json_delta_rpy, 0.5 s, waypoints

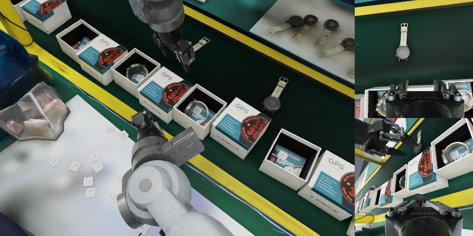R 472 162 62, 57 62 -53, -2 -64 -77, 0. L 624 179 78, 24 0 -97, -10 -99 -2, 58. Camera 216 -123 646, 41 31 -86, 60 -80 0

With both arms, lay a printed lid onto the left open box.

{"right": {"position": {"x": 0.0, "y": 5.7, "z": -17.8}, "rotation": {"roll": 2.4, "pitch": -0.1, "yaw": -1.5}}, "left": {"position": {"x": 8.4, "y": -12.4, "z": 0.7}, "rotation": {"roll": -1.1, "pitch": -0.4, "yaw": 2.6}, "grip": 0.61}}
